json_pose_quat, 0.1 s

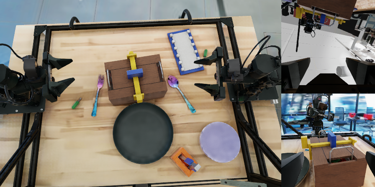R 20 -216 190, 11 99 -2, 99 -11 0, 80. L 45 227 210, 25 -97 5, 94 23 -25, 80. Camera -201 -3 748, 27 -1 -96, -5 -100 0
{"right": {"position": [0.020, -0.216, 0.190], "rotation": [0.467, -0.534, -0.475, -0.521], "gripper": 0.080}, "left": {"position": [0.045, 0.227, 0.210], "rotation": [0.512, 0.348, 0.596, -0.511], "gripper": 0.080}}

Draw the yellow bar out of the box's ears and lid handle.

{"left": {"position": [0.041, 0.219, 0.209], "rotation": [0.502, 0.362, 0.606, -0.500]}}
